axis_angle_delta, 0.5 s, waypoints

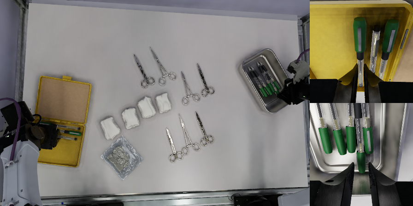R 428 -423 33, 35 20 -92, 45 -89 -2, 22. L 266 444 22, 0 13 -99, 99 -17 -2, 7. Camera 303 199 850, 10 -13 -99, -1 -99 13

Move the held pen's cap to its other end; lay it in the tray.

right position: -0.4 1.8 5.5; rotation: 0.93 0.33 -0.14 0.9; gripper: 2.1
left position: -0.3 -0.1 8.6; rotation: 0.47 -0.57 -0.67 15.2; gripper: 0.0
